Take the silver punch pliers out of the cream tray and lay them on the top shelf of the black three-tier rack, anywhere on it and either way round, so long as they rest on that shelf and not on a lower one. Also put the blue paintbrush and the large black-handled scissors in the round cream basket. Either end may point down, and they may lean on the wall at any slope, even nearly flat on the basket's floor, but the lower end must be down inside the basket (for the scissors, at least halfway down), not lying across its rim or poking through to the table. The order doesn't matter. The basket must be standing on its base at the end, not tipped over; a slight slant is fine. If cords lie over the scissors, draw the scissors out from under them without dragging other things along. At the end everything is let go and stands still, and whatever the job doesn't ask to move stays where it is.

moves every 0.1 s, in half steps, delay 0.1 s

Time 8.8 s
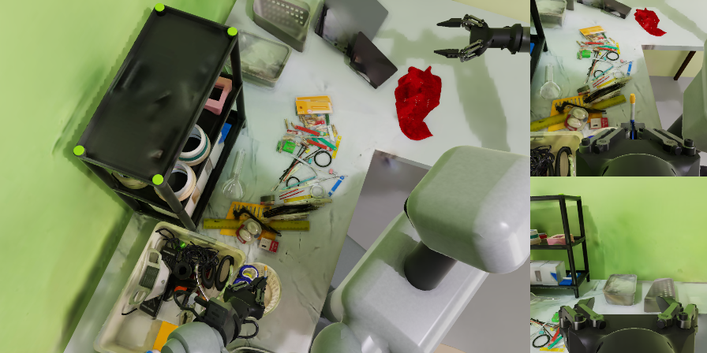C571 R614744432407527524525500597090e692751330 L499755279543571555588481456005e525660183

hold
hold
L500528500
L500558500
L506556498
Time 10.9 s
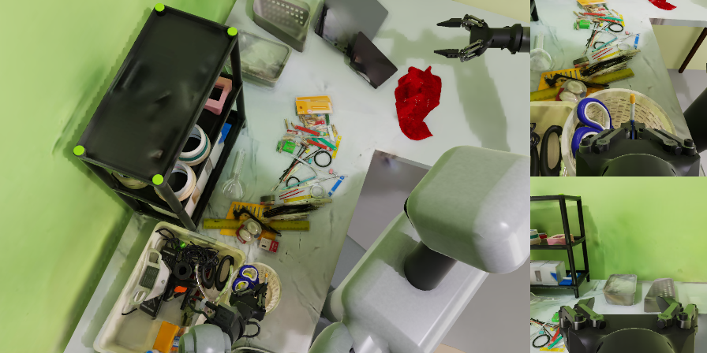C571 R614744432407527524525500597090e692751330 L500790279543571555588481456005e498670184

L499508498
hold
hold
hold
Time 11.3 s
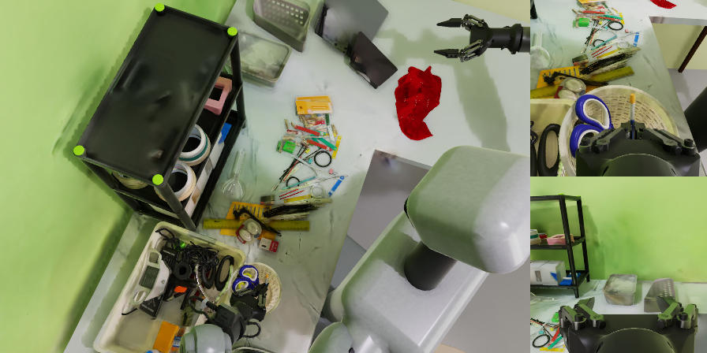C571 R614744432407527524525500597090e692751330 L499791279543571555588481456005e497671184

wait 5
L500498500500500500525
L500496500500500500525
L498478497500500500520
L493462493497498499506
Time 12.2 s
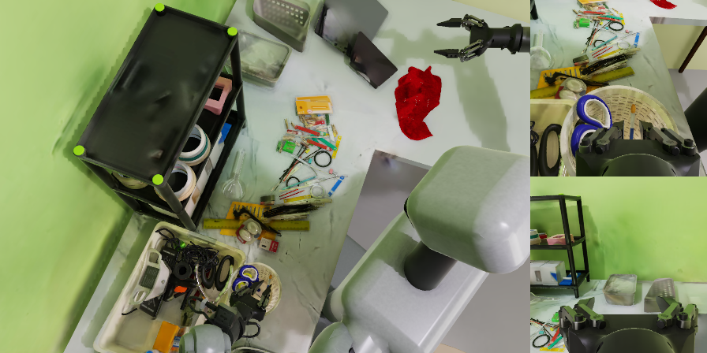C571 R614744432407527524525500597090e692751330 L500789279544571555588481456028e500669184

L481440486497492502500
L473422482495488503500
L455440477489478505500
L438462477483472507500
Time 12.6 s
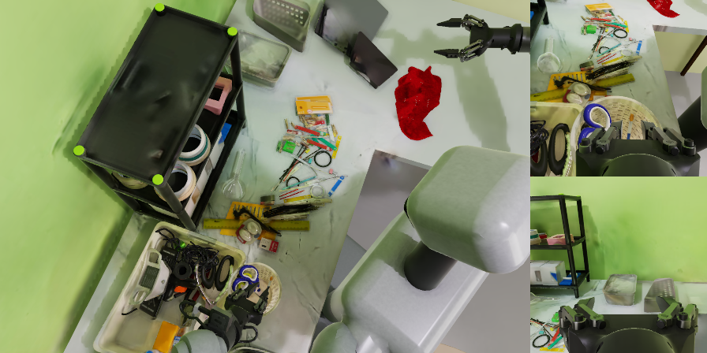C571 R614744432407527524525500597090e692751330 L494777275537574556592480465028e512663184

L457480483488480503500
L453492484489478505500
L440500480483470504500
L428504476480466506500
